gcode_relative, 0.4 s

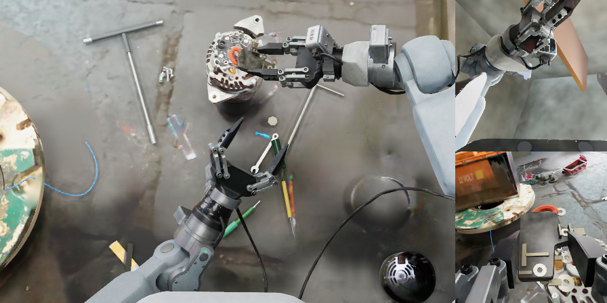R 525 -43 372, 12 95 -29, 97 -17 -17, 43. L 393 -63 383, 79 -52 32, 30 79 54, 100. Camera 107 -3 1456, 22 0 -97, 2 -100 0

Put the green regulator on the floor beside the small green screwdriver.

T1 G91 G1 X-67.7 Y-28.2 Z23.3 A16.3 B7.4 C-0.6 S0.0
T2 G91 G1 X0.0 Y0.0 Z0.0 A0.0 B0.0 C0.0 S101.4
